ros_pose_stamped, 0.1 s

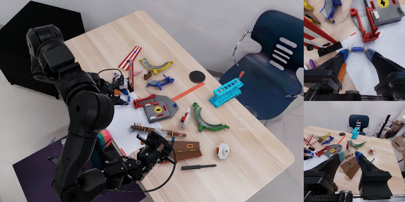R 225 -226 204, 92 29 -26, 30 -95 0, 27. L 245 119 14, 61 -38 -70, -53 -85 -1, 49. Camera -98 -572 1094, 33 47 -82, 83 -56 1
right_pose: {position: {x: 0.2255, y: -0.2264, z: 0.2043}, orientation: {x: -0.785, y: -0.123, z: -0.600, w: 0.093}}
right_gripper: {position: 0.0266}
left_pose: {position: {x: 0.2452, y: 0.1190, z: 0.0136}, orientation: {x: 0.886, y: -0.255, z: 0.373, w: 0.105}}
left_gripper: {position: 0.0493}

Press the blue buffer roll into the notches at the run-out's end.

right_pose: {position: {x: 0.2254, y: -0.2263, z: 0.2043}, orientation: {x: -0.784, y: -0.124, z: -0.601, w: 0.093}}
right_gripper: {position: 0.0268}
left_pose: {position: {x: 0.2444, y: 0.1220, z: 0.0218}, orientation: {x: 0.886, y: -0.253, z: 0.375, w: 0.104}}
left_gripper: {position: 0.0067}
